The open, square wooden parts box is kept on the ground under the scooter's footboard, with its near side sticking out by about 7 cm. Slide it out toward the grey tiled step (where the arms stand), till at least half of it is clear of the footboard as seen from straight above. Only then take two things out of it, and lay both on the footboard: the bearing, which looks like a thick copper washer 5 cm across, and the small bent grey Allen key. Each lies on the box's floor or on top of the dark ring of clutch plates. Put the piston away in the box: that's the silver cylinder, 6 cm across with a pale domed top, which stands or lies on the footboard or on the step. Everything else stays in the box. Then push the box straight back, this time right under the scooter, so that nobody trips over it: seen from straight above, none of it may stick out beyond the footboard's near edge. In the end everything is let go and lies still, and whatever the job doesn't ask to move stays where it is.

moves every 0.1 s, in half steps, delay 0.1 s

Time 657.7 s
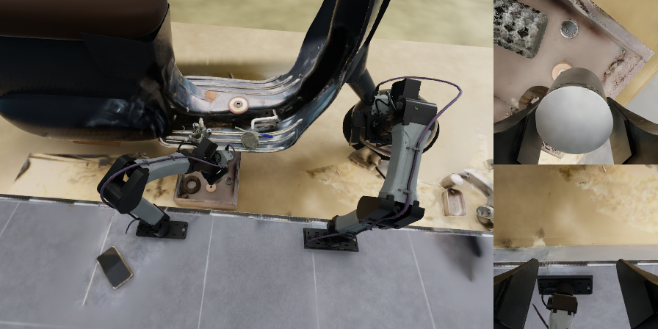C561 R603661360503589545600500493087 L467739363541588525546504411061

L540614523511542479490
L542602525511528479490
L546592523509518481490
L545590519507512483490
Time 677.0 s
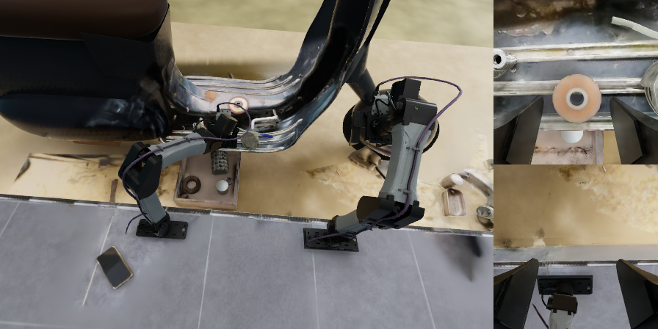C561 R603661360503589545600500493087 L476710396504570572600502493072

L464418444512500495494
L438432420513506491488
L425460405513512491491
L416486422511522491480
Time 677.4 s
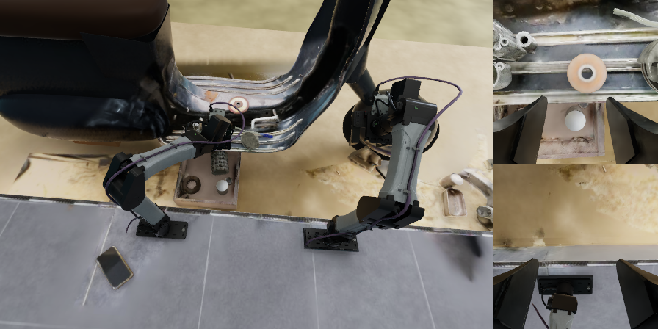C561 R603661360503589545600500493087 L469702385509566575600497491060

L416490450515530489485
L415482494523532484476
L417476520527536484484
L427474539529534486477
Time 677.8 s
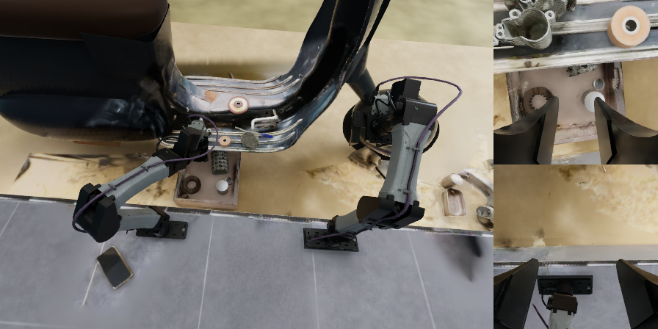C561 R603661360503589545600500493087 L450704379518563575598492483030

L433474547529534486486
L445476546527532488484
L453474543525528490492
L469476538524524494494
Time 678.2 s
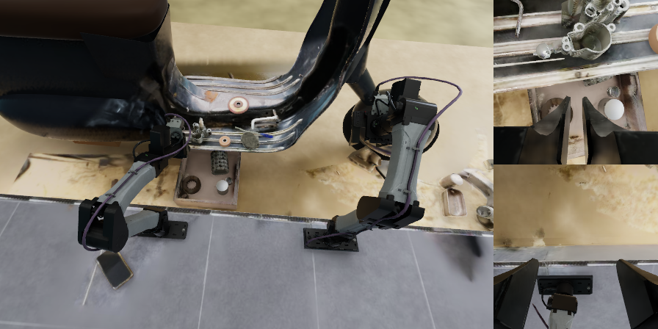C561 R603661360503589545600500493087 L436704385527556578596486477007

L474486532518518497500
L482490523514514499495
L483492519510508501500
L493492515510506501500
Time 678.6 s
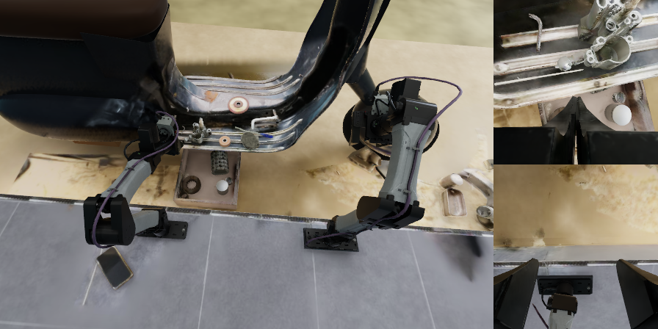C561 R603661360503589545600500493087 L431705388532553579595484473000

L499490512508506501500
L501486510510504501500
L499488510508504501500
L497488510508504503500
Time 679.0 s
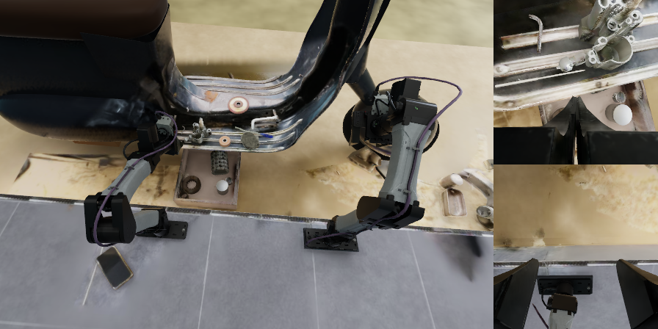C561 R603661360503589545600500493087 L431705388533553578594483472000

L497488510508504503500
L497488510508502503500
L497488510508502501500
L497488510508502501500
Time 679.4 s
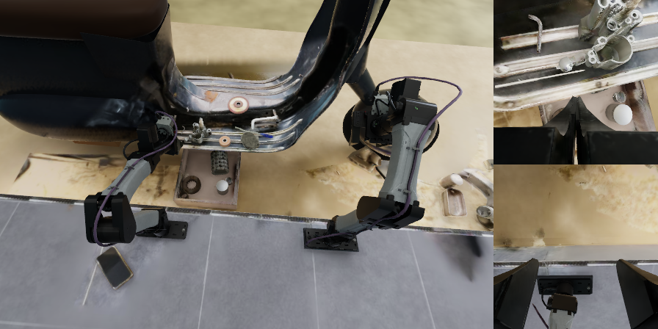C561 R603661360503589545600500493087 L431705388533553578594484471000

L497488510508502501500
L497488510508502501500
L497488510508502501500
L499488508508502503500
L500492506506502502500
L500494504
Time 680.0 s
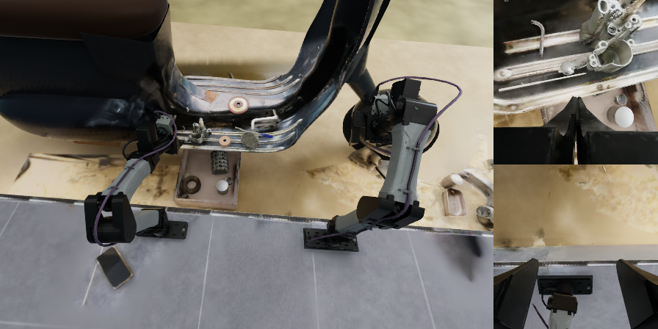C561 R603661360503589545600500493087 L431704389533551579594485470000

hold
hold
hold
L500502504
L500504506
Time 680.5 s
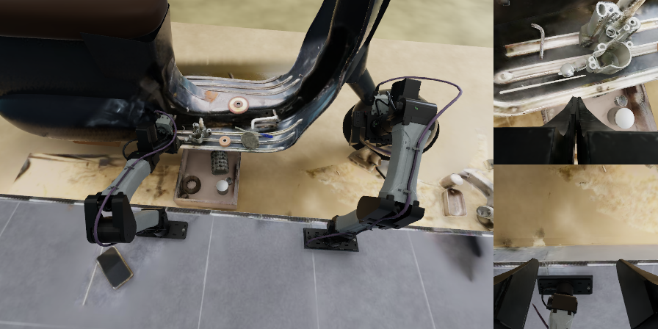C561 R603661360503589545600500493087 L431703390534550580594485470000

L503512514
L503518518
L506524526
L508526532
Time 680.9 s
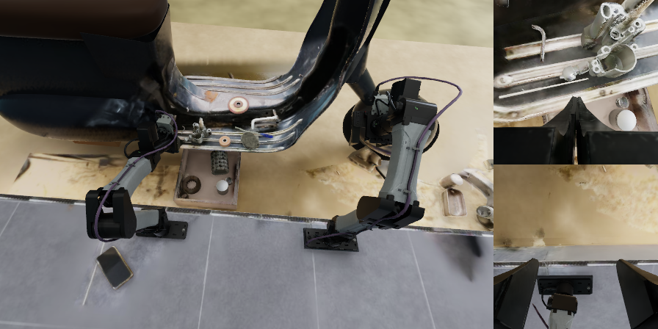C561 R603661360503589545600500493087 L431707393534551579594485470000

L506520532
L504512532
L504500530
L504492530
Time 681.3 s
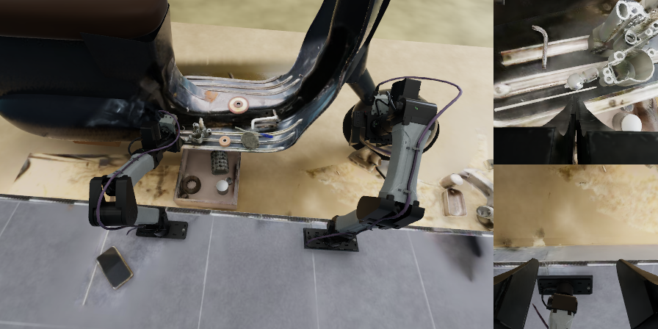C561 R603661360503589545600500493087 L431712396534552578594484470000

L502484530
L500478532506500502500
L500480530
L500480530
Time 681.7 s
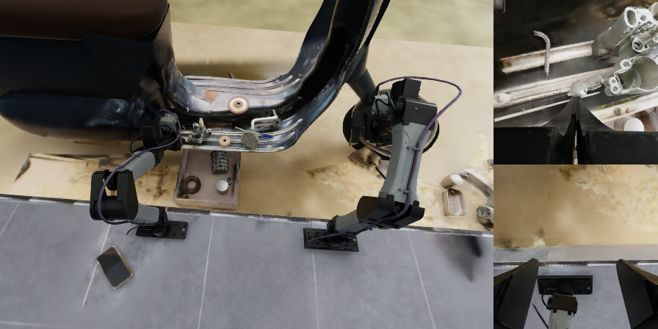C561 R603661360503589545600500493087 L431711399534552579594484470000

L502482528
L500482528
L500484526
L498486526
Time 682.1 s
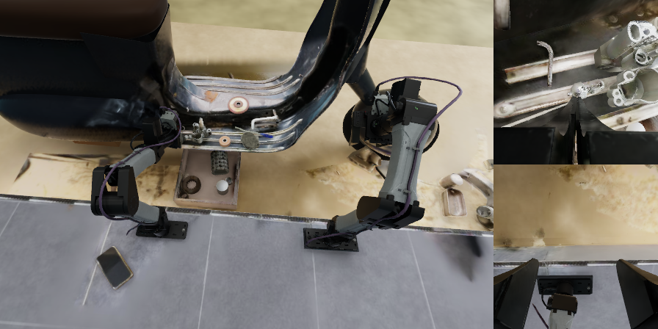C561 R603661360503589545600500493087 L431711402534552579594485470000

L498486522
L497486520
L499486516
L499486514
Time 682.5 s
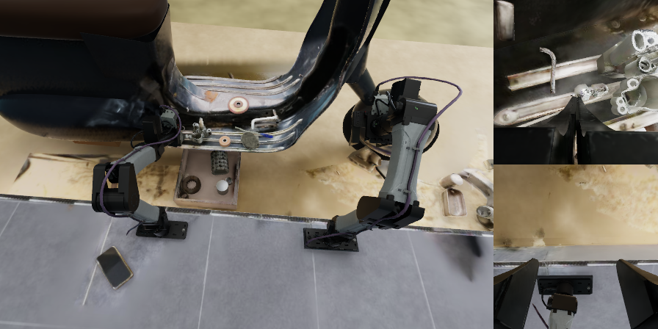C561 R603661360503589545600500493087 L431711403534552579594485470000

L499482514
L499480512
L501470510
L500464506
